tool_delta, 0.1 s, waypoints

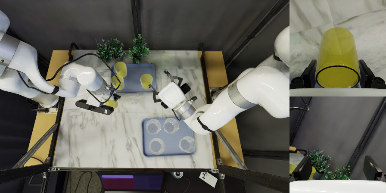R 57 612 308, -66 -26 70, 72 -46 51, 88. L -195 773 265, 6 100 5, -96 5 27, 65. Camera 872, 0 94 33, 100 0 0

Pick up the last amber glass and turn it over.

R500500500500500500501 L498499486505518497482
